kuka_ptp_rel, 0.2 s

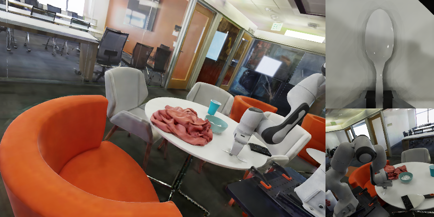R joints -54 51 34 -136 -93 155 -104, 394 -20 13, 0 1 -100, -53 85 1, 7. Camera -51 918 493, 73 -58 -36, -49 -82 31

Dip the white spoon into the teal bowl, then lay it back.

PTP_REL {A1 0.16, A2 -0.11, A3 -0.07, A4 0.08, A5 0.49, A6 -0.14, A7 -0.15}
GRIP(0.0)
